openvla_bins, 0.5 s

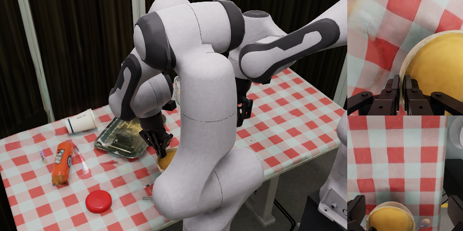R 168 2 1333, -14 81 57, 46 56 -69, 85. L -40 119 1416, 23 86 46, 77 13 -62, 5. Camera 1059, 0 -78 -63

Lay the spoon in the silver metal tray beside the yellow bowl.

91 161 123 129 150 138 255 96 92 154 128 65 79 0
